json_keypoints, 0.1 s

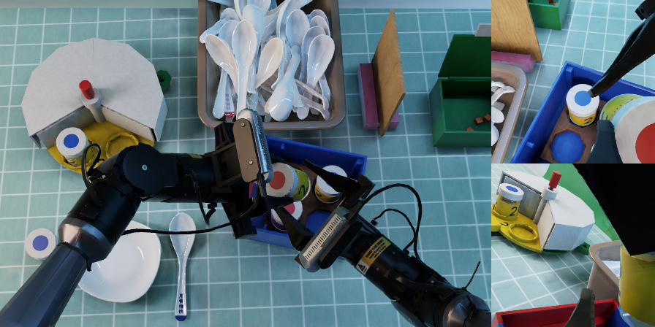R 319 -31 171, 71 69 -16, 68 -60 42, 66. L 316 -5 218, 17 -77 -61, -98 -18 -4, 46. Camera 53 40 1034, 33 0 -94, -1 -100 0
{"right": {"points": [234.1, -114.1, 190.2, 289.3, -5.2, 153.1, 348.3, -57.1, 189.1]}, "left": {"points": [295.6, 87.8, 291.9, 283.2, -10.9, 217.1, 348.4, 1.2, 219.7]}}

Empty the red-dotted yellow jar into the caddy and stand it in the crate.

{"right": {"points": [232.8, -113.7, 196.5, 287.1, -2.5, 162.8, 347.7, -56.9, 202.3]}, "left": {"points": [296.1, 85.8, 284.9, 308.3, -9.9, 212.7, 328.3, -4.5, 211.9]}}
